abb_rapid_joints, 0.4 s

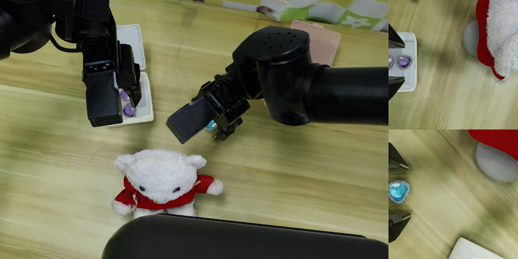R joints -65 -14 118 -81 -11 16 43, 316 19 20, -20 20 -96, 71 71 0, 57. L joints -57 47 -91 -87 -17 -34 -72, 320 184 108, -32 -8 -94, -24 97 0, 38. Camera 157 29 920, 15 2 -99, 12 -99 0
T_ROB_R: MoveAbsJ [-65.3,-14.4,118.0,-80.9,-11.4,16.1,43.0], vmax, fine, tool0;
T_ROB_R: g_MoveTo 57.2;
T_ROB_L: MoveAbsJ [-57.4,46.8,-90.9,-87.1,-17.5,-34.4,-72.0], vmax, fine, tool0;
T_ROB_L: g_MoveTo 38.1;

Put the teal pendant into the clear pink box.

T_ROB_R: MoveAbsJ [-62.7,-14.5,115.8,-79.8,-8.5,16.1,44.3], vmax, fine, tool0;
T_ROB_R: g_MoveTo 57.0;
T_ROB_L: g_MoveTo 38.4;
